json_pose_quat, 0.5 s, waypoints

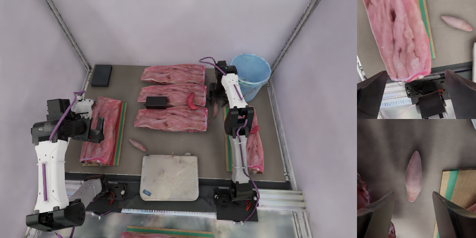R 482 -234 48, 10 -1 -99, -10 -100 0, 59. L 192 327 231, 49 -8 -87, -16 -99 0, 91. Camera -110 -48 968, 47 2 -88, 4 -100 0
{"right": {"position": [0.482, -0.234, 0.048], "rotation": [0.001, 0.997, -0.050, 0.051], "gripper": 0.059}, "left": {"position": [0.192, 0.327, 0.231], "rotation": [0.021, 0.964, -0.077, 0.254], "gripper": 0.091}}

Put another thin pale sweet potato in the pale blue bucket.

{"right": {"position": [0.481, -0.233, 0.008], "rotation": [0.001, 0.998, -0.050, 0.045]}, "left": {"rotation": [0.021, 0.964, -0.077, 0.253]}}
